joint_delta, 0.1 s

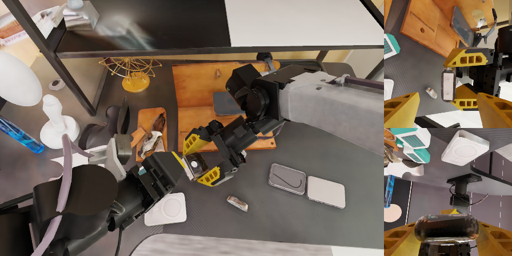R joints 29 107 75 -58 -59 84, 224 17 144, -42 75 -51, -84 -54 -11, 54. L joints -55 44 28 -17 -13 -83, 194 66 175, 66 -55 -52, 22 -52 83, 64. Camera 61 2 552, 52 6 -85, 7 -100 -3

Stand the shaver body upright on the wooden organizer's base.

R511511532490476503486 L499495500500501500501
